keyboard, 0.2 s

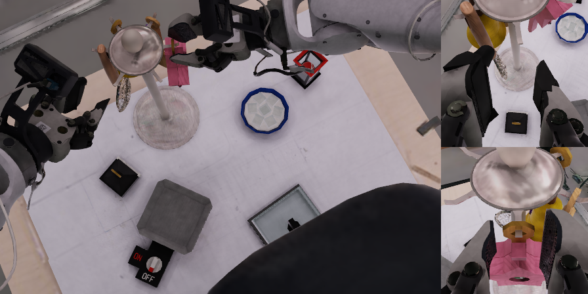R -70 752 320, -96 25 -10, -10 0 99, 35. L -183 718 226, 45 57 69, 83 1 -55, 28. Camera 1134, 0 98 21, 100 0 0

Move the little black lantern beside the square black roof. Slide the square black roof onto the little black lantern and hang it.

-
